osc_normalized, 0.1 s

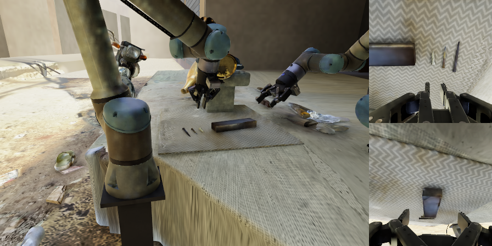R 326 -107 122, -7 74 -67, -100 -9 1, 87. L 328 184 134, 40 4 -92, -9 100 0, 22. Camera -588 450 369, 93 -20 -31, -21 -98 0

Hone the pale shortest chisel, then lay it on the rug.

[0.001, -0.022, 0.034, 0.000, 0.000, 0.000, -1.00, -0.002, -0.002, 0.047, -0.006, 0.003, 0.000, -0.43]
